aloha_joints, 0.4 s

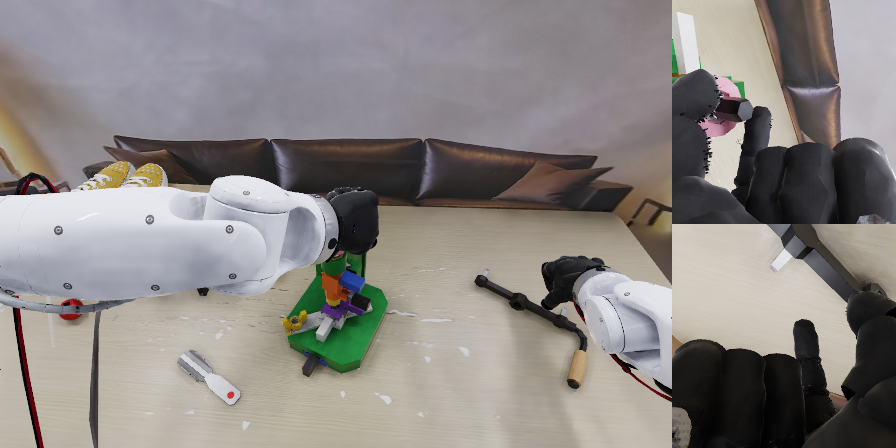R joints -46 -24 14 -80 -21 24 1, 517 -442 69, 13 17 -98, -80 59 0, 29, tips -44 -128 196, -23 -159 196, -42 -128 96, -29 -131 86, -8 -124 83. L joints 4 -54 7 -113 73 -13 -33, 491 -5 289, 54 31 -79, 50 -86 0, 30, tips -17 133 200, -11 167 186, -28 134 93, -16 135 89, 2 128 78. Camera 83 -17 686, 72 1 -69, 1 -100 -1
[0.070, -0.942, 0.128, -1.971, 1.276, -0.234, -0.578, 0.31, -0.017, 0.133, 0.200, -0.011, 0.167, 0.186, -0.028, 0.134, 0.093, -0.016, 0.135, 0.089, 0.002, 0.128, 0.078, -0.809, -0.422, 0.249, -1.399, -0.367, 0.414, 0.011, 0.31, -0.044, -0.128, 0.196, -0.023, -0.159, 0.196, -0.042, -0.128, 0.096, -0.029, -0.131, 0.086, -0.008, -0.124, 0.083]

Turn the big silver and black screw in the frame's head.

[0.074, -0.944, 0.132, -1.971, 1.280, -0.232, -0.580, 0.31, -0.017, 0.134, 0.200, -0.011, 0.167, 0.186, -0.028, 0.134, 0.093, -0.016, 0.135, 0.089, 0.002, 0.128, 0.078, -0.809, -0.422, 0.249, -1.399, -0.367, 0.414, 0.011, 0.33, -0.044, -0.128, 0.196, -0.023, -0.159, 0.196, -0.042, -0.128, 0.096, -0.029, -0.131, 0.086, -0.008, -0.124, 0.083]
